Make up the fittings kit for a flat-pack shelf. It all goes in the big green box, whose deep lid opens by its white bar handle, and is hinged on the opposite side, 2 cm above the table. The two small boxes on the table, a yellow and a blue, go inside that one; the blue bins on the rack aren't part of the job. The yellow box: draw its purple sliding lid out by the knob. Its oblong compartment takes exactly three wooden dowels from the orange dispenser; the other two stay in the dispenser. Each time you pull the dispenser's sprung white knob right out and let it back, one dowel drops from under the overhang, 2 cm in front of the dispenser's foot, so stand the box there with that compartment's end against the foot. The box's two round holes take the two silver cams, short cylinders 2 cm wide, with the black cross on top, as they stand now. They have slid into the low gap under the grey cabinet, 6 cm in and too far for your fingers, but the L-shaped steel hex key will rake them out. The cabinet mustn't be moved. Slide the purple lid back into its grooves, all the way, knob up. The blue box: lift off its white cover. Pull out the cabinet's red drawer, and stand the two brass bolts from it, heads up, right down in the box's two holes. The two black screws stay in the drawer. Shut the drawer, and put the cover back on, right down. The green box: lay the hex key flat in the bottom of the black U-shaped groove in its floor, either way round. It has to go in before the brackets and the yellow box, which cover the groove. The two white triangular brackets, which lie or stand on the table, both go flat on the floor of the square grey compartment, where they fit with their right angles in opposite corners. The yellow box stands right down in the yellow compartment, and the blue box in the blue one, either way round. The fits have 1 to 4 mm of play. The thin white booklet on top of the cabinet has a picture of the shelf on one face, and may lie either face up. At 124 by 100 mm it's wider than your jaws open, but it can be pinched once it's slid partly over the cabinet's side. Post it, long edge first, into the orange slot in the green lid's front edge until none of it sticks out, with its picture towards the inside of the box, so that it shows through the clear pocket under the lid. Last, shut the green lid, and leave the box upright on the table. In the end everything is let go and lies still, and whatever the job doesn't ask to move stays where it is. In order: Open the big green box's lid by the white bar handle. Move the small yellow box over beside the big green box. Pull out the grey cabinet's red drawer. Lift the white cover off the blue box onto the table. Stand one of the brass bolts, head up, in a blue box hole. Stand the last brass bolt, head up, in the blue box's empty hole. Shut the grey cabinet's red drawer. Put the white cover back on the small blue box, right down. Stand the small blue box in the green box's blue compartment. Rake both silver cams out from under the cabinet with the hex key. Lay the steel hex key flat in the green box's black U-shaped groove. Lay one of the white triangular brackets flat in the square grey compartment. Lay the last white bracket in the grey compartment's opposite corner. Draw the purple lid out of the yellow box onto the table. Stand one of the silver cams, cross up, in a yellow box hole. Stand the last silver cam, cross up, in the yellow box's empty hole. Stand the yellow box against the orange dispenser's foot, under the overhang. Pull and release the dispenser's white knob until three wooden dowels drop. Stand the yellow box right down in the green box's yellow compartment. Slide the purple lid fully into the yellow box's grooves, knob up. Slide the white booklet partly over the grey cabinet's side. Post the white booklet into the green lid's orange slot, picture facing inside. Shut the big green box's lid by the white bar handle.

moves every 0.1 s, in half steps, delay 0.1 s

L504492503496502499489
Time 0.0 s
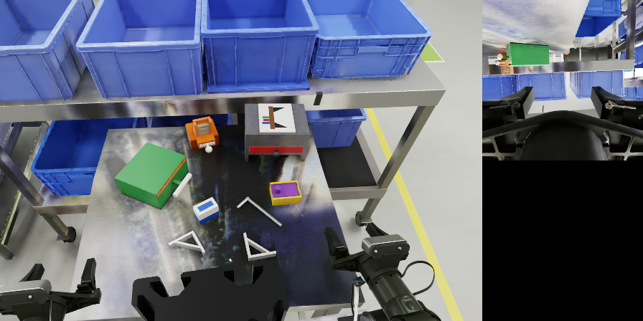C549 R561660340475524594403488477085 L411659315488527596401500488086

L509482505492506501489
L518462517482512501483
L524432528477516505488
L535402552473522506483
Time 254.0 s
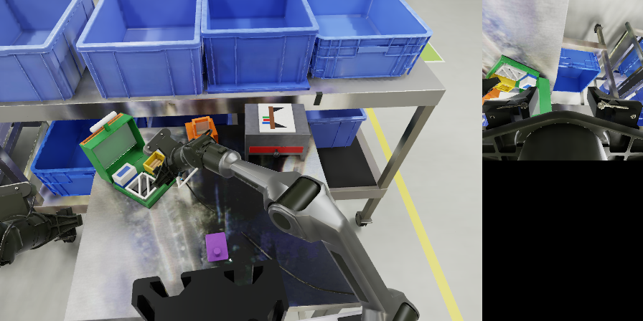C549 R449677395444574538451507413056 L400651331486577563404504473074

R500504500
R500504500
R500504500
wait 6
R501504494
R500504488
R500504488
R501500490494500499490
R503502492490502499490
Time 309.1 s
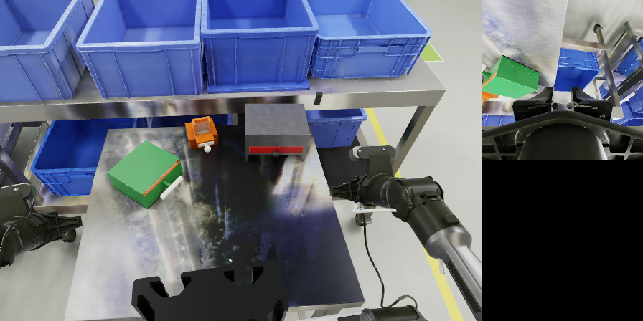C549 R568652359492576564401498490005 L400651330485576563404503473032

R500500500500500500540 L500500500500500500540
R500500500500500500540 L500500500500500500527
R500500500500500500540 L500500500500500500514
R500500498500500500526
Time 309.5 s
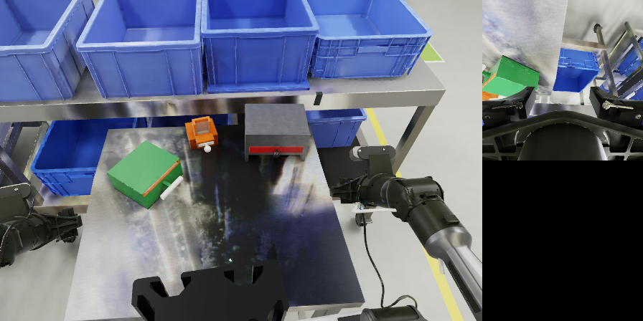C549 R568652359492576564401498490059 L400651330485576563404503473081

R500500500500500500510
hold
hold
hold
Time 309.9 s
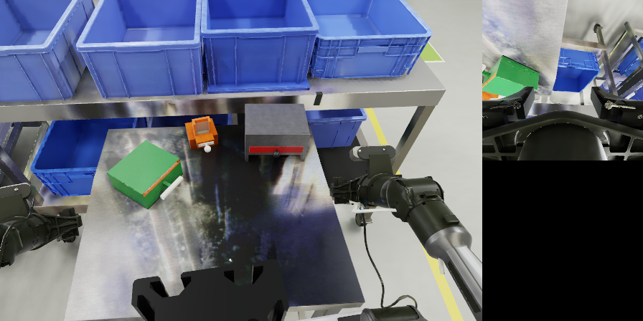C549 R568652359492576564401498490085 L400651330485576563404503473085

hold
hold
hold
hold
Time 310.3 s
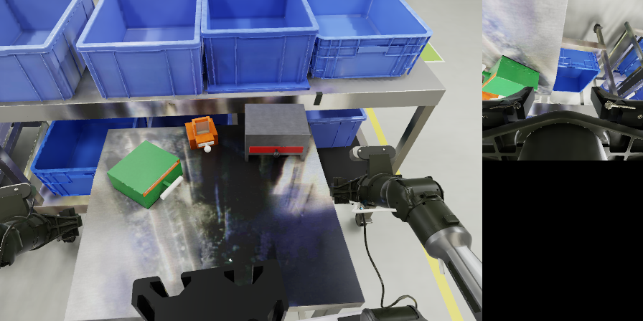C549 R568652359492576564401498490085 L400651330485576563404503473085

hold
hold
hold
hold
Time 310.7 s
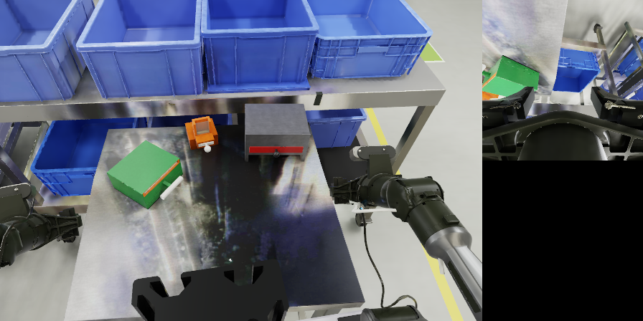C549 R568652359492576564401498490085 L400651330485576563404503473085

hold
hold
hold
hold
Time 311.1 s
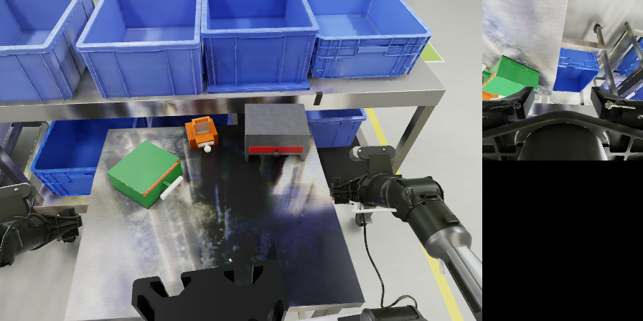C549 R568652359492576564401498490085 L400651330485576563404503473085

done
